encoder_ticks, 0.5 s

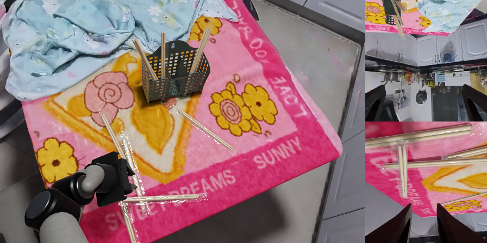R joints -57 48 -113 -120 -83 37 -61, 319 -110 87, 57 -11 -81, 29 95 7, 29. L joints 47 72 125 -141 11 -69 -75, 274 258 450, 78 3 -62, -2 100 1, 89. Camera 226 -291 788, 35 32 -88, 84 -52 15
1396,2598,763,684,1098,2469,1351,29,2588,2865,3467,446,2178,1266,1193,89

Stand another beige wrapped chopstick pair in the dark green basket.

1446,2608,800,685,1133,2470,1312,30,2588,2865,3467,446,2178,1266,1193,89
